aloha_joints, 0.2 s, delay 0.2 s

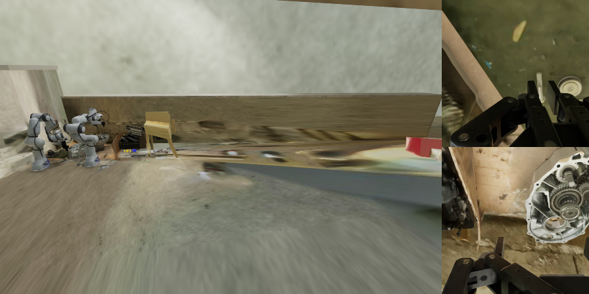R joints -3 -63 -8 -160 -4 127 -8, 352 -363 418, 51 -1 -86, 1 100 -1, 88. L joints -24 17 12 -143 -41 165 52, 482 226 39, 12 -14 -98, 46 88 -8, 17. Camera -2819 -1555 1229, 92 -17 -36, -19 -98 0
[-0.424, 0.295, 0.207, -2.499, -0.709, 2.883, 0.909, 0.19, -0.050, -1.108, -0.143, -2.787, -0.065, 2.217, -0.138, 1.00]

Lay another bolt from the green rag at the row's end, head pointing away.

[-0.415, 0.316, 0.196, -2.486, -0.726, 2.892, 0.923, 0.20, -0.050, -1.108, -0.143, -2.787, -0.065, 2.217, -0.138, 1.00]
